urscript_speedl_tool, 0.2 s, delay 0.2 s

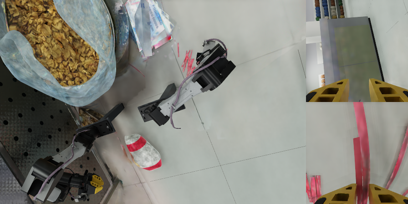R 10 1253 -173, -1 100 -3, 99 1 -10, 10. L -428 759 -710, 94 22 -24, -21 98 7, 20. Camera 1303, -21 92 -33, 97 23 0

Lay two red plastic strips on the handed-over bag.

speedl(in_tool([-0.005, -0.006, 0.000, 0.02, -0.02, 0.00]), a=5) # right
rq_move(255) # right
speedl(in_tool([0.000, 0.000, 0.000, 0.00, 0.00, 0.00]), a=5) # left
rq_move(199) # left
